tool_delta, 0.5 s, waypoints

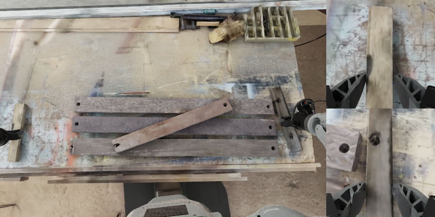R 506 898 171, -6 94 33, 98 0 19, 43. L -673 897 118, -1 94 34, 100 0 4, 42. Camera 911, -3 97 24, 100 3 0

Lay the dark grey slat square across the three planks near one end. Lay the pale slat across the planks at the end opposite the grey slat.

R502499492500500499478 L503501492500500500480
